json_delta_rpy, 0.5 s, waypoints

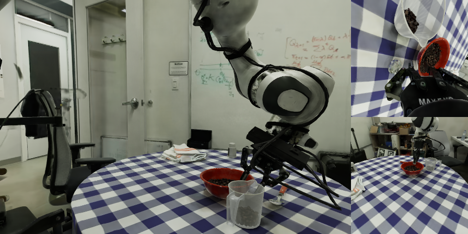R 631 -166 47, -4 44 -89, -8 89 45, 41. Camera 40 -391 294, 75 65 -8, 66 -76 0

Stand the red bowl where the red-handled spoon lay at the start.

{"arm": {"position": {"x": -0.7, "y": 0.9, "z": 0.2}, "rotation": {"roll": 0.5, "pitch": 0.2, "yaw": 0.1}, "grip": 0.00}}
